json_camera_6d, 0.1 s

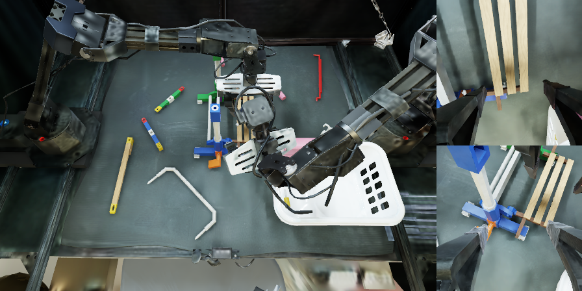R 57 -15 613, -31 -32 90, 91 -37 19, 59. L 79 -87 703, 8 49 87, 100 0 -10, 59. Camera 674, -2 -50 -87
{"right": {"position": [0.057, -0.015, 0.613], "rotation": [-0.277, -0.872, -0.404, 0.909, -0.374, 0.186], "gripper": 0.059}, "left": {"position": [0.079, -0.087, 0.703], "rotation": [0.050, -0.873, 0.484, 0.995, 0.004, -0.096], "gripper": 0.059}}

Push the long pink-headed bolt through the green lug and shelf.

{"right": {"position": [0.057, -0.014, 0.613], "rotation": [-0.278, -0.871, -0.404, 0.908, -0.376, 0.185], "gripper": 0.060}, "left": {"position": [0.090, -0.119, 0.693], "rotation": [0.201, -0.879, 0.433, 0.967, 0.106, -0.234], "gripper": 0.059}}
